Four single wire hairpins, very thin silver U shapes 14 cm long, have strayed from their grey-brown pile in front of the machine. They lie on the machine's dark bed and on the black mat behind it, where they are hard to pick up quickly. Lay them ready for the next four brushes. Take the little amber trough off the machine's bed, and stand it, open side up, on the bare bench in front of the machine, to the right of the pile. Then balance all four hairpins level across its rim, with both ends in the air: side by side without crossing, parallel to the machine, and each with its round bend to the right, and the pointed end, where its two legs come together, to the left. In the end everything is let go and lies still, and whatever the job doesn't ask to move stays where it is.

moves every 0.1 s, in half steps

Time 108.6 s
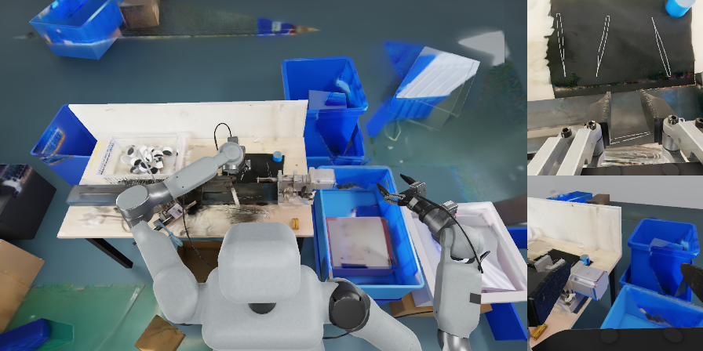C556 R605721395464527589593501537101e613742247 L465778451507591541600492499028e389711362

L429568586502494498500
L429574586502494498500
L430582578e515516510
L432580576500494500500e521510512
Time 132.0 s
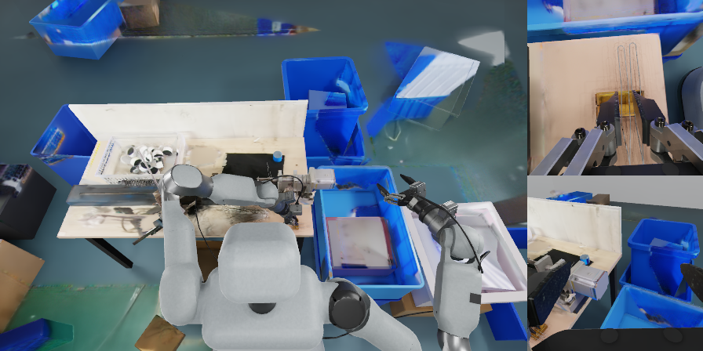C556 R605721395464527589593501537101e613742247 L531812396545589502502501400013e423694374

hold
hold
R478514522494500499460 L500494500
R454528542490500497460 L500490500
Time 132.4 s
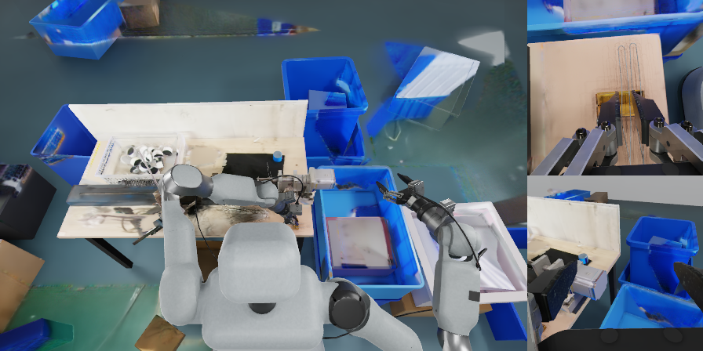C556 R604722396466528590594502535091e614741248 L531812396545589502502501400012e423694374

R422542561484498494460e540444538 L500478500
R413550570482498496460e549426553 L500470496
R400560573478498494467 L472470495
R402564575477500494479 L440476492
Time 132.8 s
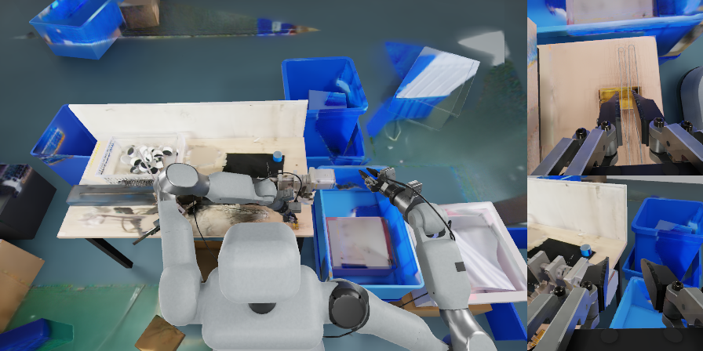C556 R586732413468542585594503534031e624728263 L527806396546589502502501400012e418690372

R396562574477498494493 L404478491
R400560573478500494500e534416626 L389476485
R404560573479500492500 L377474486e393474447
R404562573477500492500 L373472484e391480439
